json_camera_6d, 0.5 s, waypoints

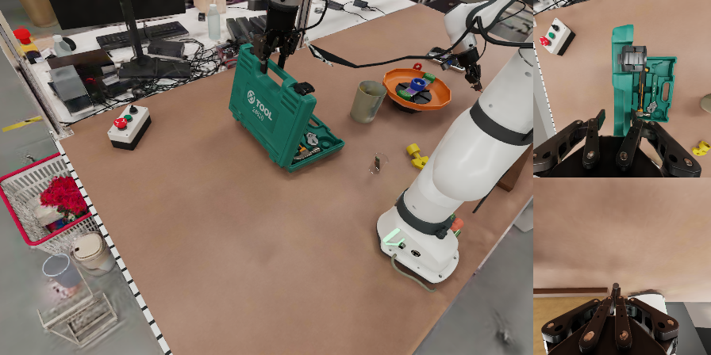R 929 -398 1335, 49 84 26, 66 -54 52, 4. L 16 -312 861, -16 68 72, 81 -33 49, 57. Camera 757, 8 -64 -76
{"right": {"position": [0.929, -0.398, 1.335], "rotation": [-0.575, 0.084, 0.814, 0.659, -0.543, 0.521], "gripper": 0.004}, "left": {"position": [0.016, -0.312, 0.861], "rotation": [-0.569, -0.655, 0.497, 0.807, -0.329, 0.491], "gripper": 0.057}}

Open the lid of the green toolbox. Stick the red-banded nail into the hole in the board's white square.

{"right": {"position": [0.928, -0.398, 1.335], "rotation": [-0.575, 0.086, 0.814, 0.659, -0.541, 0.523], "gripper": 0.000}, "left": {"position": [-0.039, -0.283, 0.840], "rotation": [-0.569, -0.657, 0.495, 0.822, -0.444, 0.357], "gripper": 0.057}}
